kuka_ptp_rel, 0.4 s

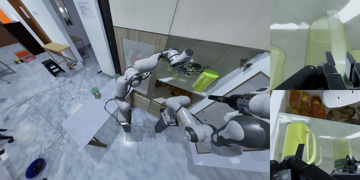R joints 9 -92 5 -92 -18 39 7, -164 -380 661, 62 -16 -76, 26 97 0, 89. L joints -49 13 -25 -80 28 113 -51, 314 -344 508, 44 -24 -87, 48 88 0, 21. Camera -454 136 1104, 63 2 -78, 2 -100 -1

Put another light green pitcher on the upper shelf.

L: PTP_REL {A1 -0.07, A2 0.03, A3 0.03, A4 0.13, A5 -0.01, A6 -0.09, A7 0.03}
L: GRIP(0.0)
